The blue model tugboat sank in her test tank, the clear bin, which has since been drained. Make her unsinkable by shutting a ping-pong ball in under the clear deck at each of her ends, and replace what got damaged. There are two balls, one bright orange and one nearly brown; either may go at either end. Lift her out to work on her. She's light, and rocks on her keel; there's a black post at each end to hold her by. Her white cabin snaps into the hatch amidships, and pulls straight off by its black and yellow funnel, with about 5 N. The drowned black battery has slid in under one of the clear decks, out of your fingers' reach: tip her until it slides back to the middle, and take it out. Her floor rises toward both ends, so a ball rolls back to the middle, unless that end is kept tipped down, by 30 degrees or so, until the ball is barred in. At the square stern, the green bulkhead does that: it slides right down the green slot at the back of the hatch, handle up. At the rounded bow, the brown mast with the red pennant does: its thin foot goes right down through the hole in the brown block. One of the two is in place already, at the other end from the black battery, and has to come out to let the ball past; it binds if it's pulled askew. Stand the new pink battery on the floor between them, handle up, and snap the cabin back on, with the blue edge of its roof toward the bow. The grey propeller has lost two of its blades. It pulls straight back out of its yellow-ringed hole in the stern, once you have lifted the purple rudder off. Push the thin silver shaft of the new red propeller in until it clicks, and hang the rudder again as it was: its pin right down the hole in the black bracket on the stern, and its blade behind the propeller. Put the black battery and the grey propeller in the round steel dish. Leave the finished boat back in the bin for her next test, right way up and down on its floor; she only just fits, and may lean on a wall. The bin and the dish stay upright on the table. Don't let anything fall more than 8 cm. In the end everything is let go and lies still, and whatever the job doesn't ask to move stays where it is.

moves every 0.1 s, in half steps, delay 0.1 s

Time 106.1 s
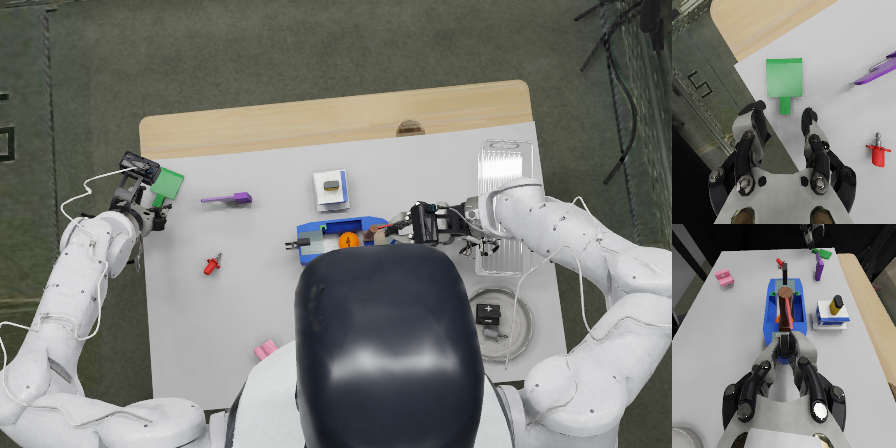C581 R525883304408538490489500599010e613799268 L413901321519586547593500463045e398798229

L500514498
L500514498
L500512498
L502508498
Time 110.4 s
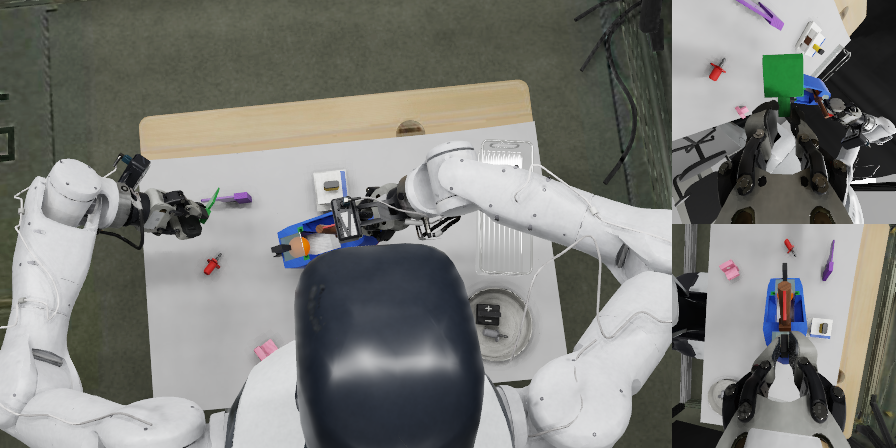C581 R509856303440579485477501597010e614783279 L445862306575566501552440561014e397796231

R496494496 L523472482473482480490
R498500494 L527470484473482478490
R498500494 L529470484473482478490
R500500496 L529468484475482478490
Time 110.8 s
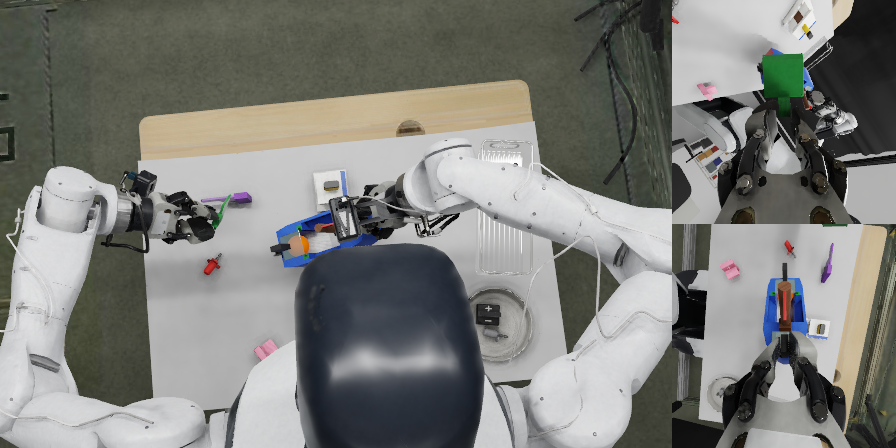C581 R508855304440579485476500597010e614783279 L450855303585553500533447578014e396795229

R500500496 L529468484475480478490e492494477
R498500496 L529470484473480478490e490494477
R498500496 L528476478473482478490
L532484478473482478490
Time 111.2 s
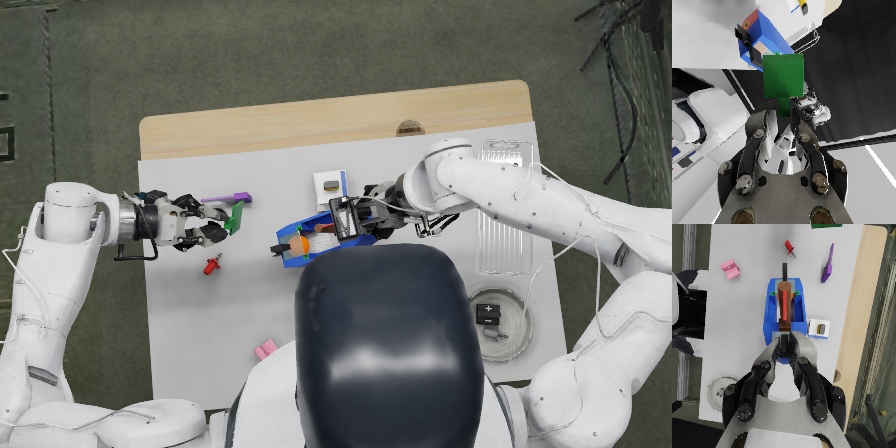C581 R508855304440579485476500597010e614783279 L457848301592539505513459590014e395796225

L535494480473482478490
L539502481475482478490e508512472
L540508479475482478490e506508472
L538514474473482478490
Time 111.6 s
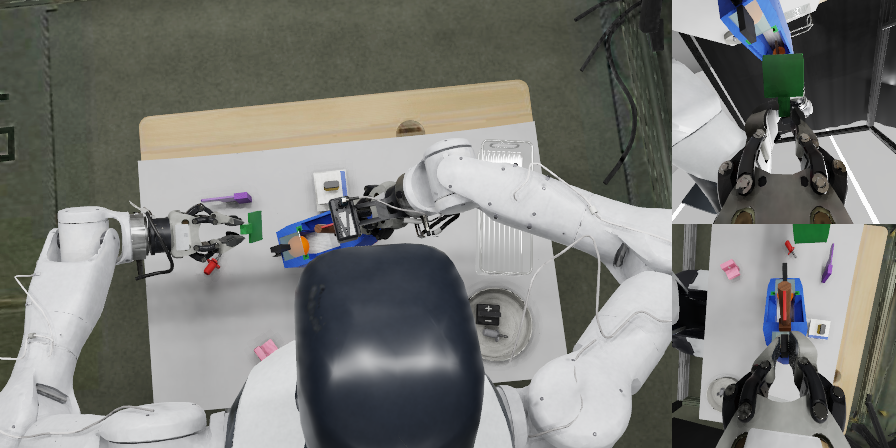C581 R508855303440579485476500597010e614783279 L464847298596525513494475597014e397799219

L538512474473482478490
L525508484485490487490
L519508489491494491490e492492499
L518508495491492491490e487488507
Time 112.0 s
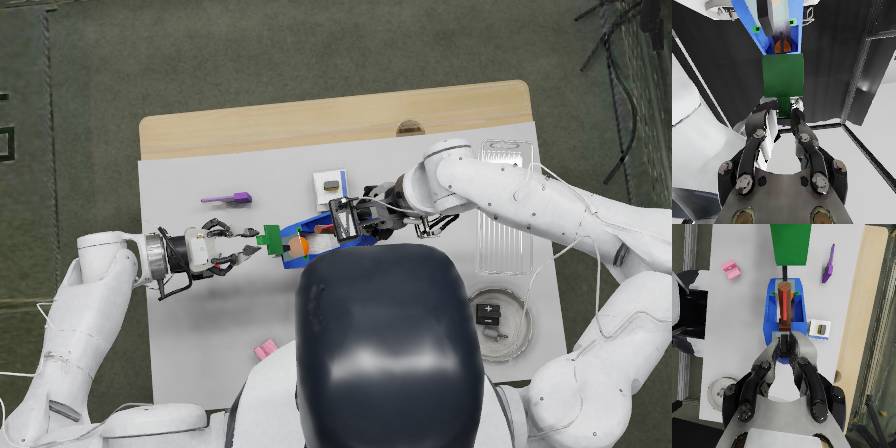C581 R508855303440579485475500597010e614783279 L470849295597515520481491598014e400802214

L519516487488496493490
L517512491492496493490
L510508495494496496490
L506508496e489488511
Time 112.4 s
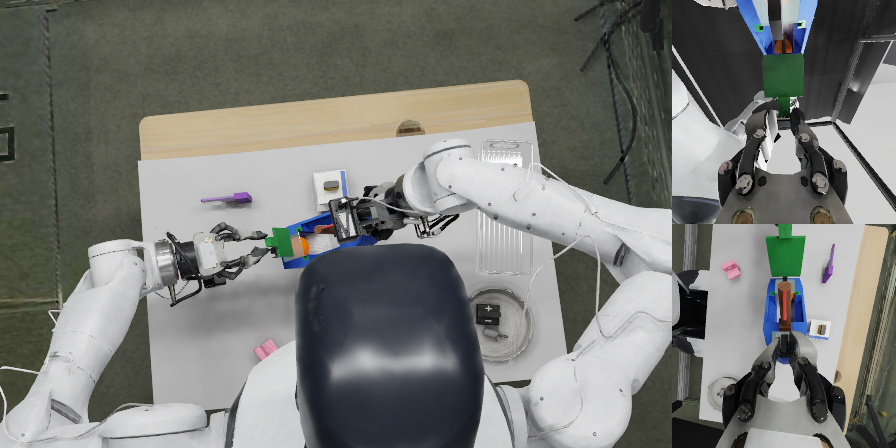C581 R508855303440579485475500597010e614783279 L474851294597512523477497597014e399801214

L506508498e487486519
L506512496498500500490
L508510499
L506508500
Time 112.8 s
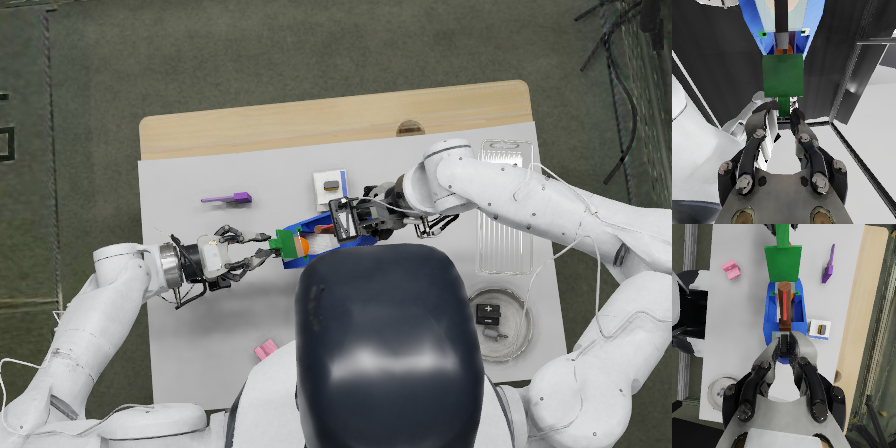C581 R508855303440579485475500597010e614783279 L475853293596512524476499597014e398800216

Le493492512
Le491490511
hold
hold
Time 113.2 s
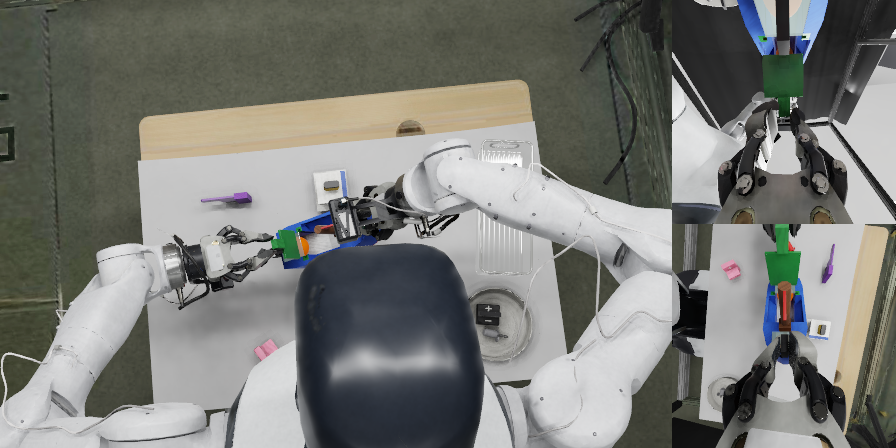C581 R508855303440579485475500597010e614783279 L476854293596511524476499597014e398800217

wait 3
L502504500
L504508502
L508512503500498498490
L508512503
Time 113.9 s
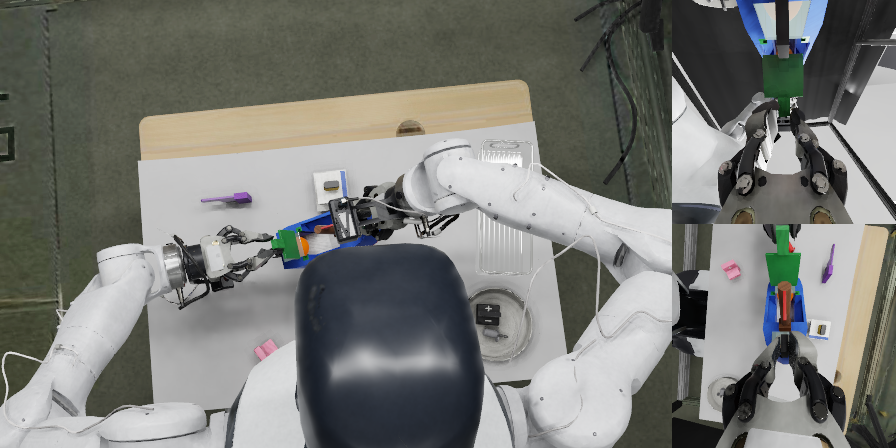C581 R508855303440579485475500597010e614783279 L476854294596511524476499597014e398800218

L506510500e499498514
L506510502e497496516
L506512500
L508512501
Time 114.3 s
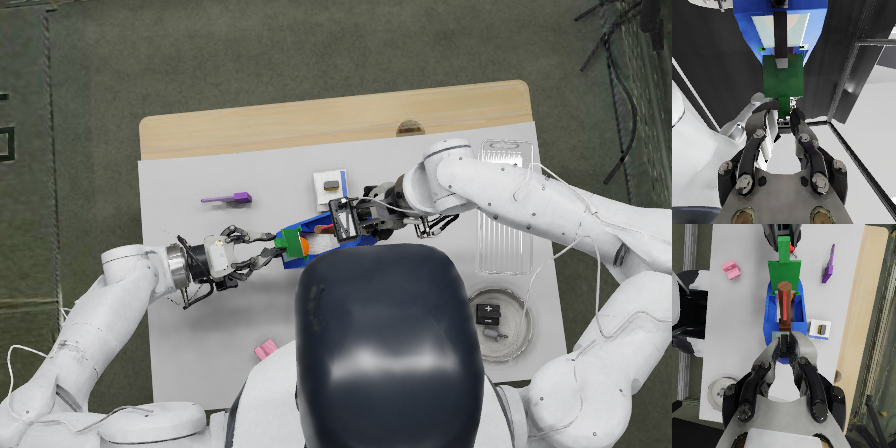C581 R508855303440579485475500597010e614783279 L477857294596510525475499597014e399801220

L510512501
L508512503
L508512501
L508512503
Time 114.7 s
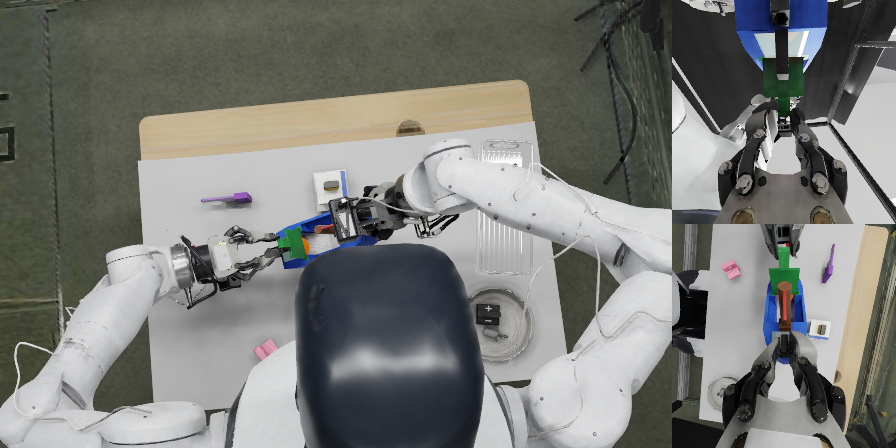C581 R508855303440579485475500597010e614783279 L478859294596511525475499597014e400802221

L510512501e503502514
L510512503e503500514
L508512501
L506508500
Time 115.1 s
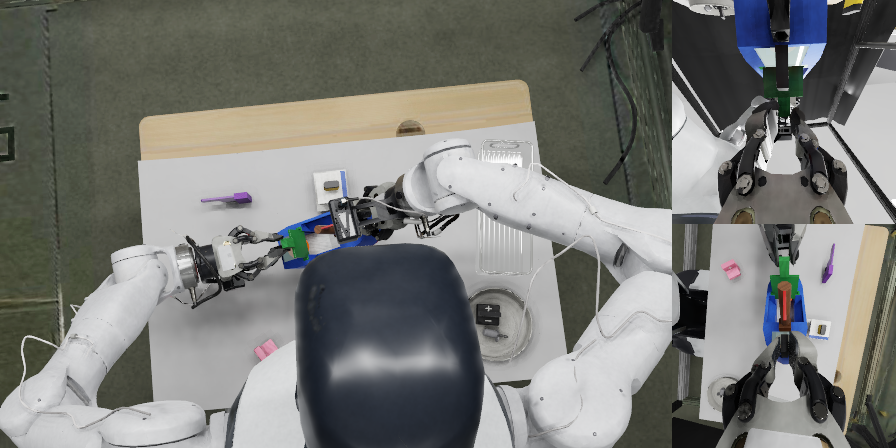C581 R508855303440579485475500597010e614783279 L480861295596511525475499597014e401803223

L508508501
L508510501
L510512501
L508512501
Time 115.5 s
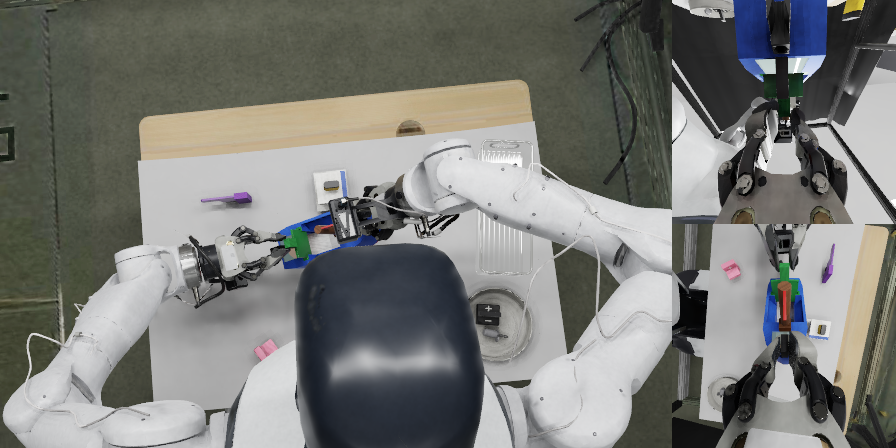C581 R508855303440579485475500597010e614783279 L481863295596511525475499597014e403804224

L508512503
L508512503
L510512501
L510512501
